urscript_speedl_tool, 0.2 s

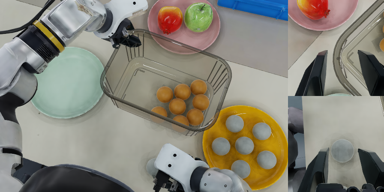R 35 634 89, -61 73 31, 47 2 88, 38. L -18 574 373, 55 81 22, 38 -1 -93, 38. Camera 695, 0 93 37, 100 0 0

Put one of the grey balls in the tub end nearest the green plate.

speedl(in_tool([0.002, 0.000, -0.002, 0.00, 0.00, 0.00]), a=5) # right
rq_move(137) # right
speedl(in_tool([0.000, 0.000, 0.000, 0.00, 0.00, 0.00]), a=5) # left
rq_move(137) # left
